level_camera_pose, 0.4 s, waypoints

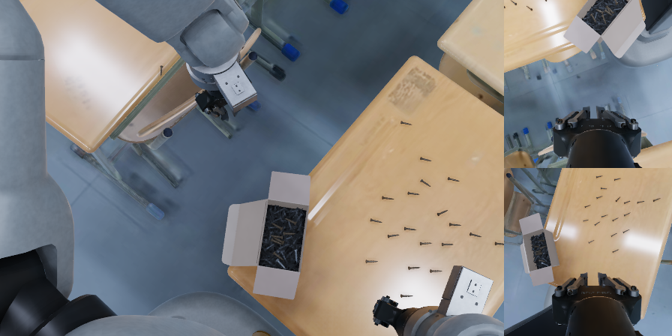R 202 885 52, -8 97 23, 90 17 -40, 20. L -38 930 389, 7 100 0, -85 6 -52, 13. Camera 1029, 0 95 30, 100 0 0
R550721263492597523590517460020 L490733347507600500415506448013

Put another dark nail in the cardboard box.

L473732383503599512400504493014
